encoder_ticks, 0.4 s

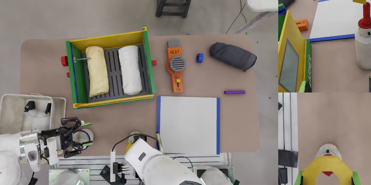R joints 7 -26 39 -131 34 120 -59, 277 20 230, 0 34 -94, 100 2 1, 57. L joints 2 -38 -3 -163 -74 109 129, 333 190 197, 9 -90 -43, -99 -5 -11, 71. Camera 451 -5 845, 6 1 -100, -2 -100 -1
2129,1749,2496,560,2433,3415,1381,57,2067,1618,2013,194,1207,3292,3520,71

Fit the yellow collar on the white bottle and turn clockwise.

2128,1750,2498,560,2433,3416,1380,17,2015,1636,1975,158,1122,3326,3544,78
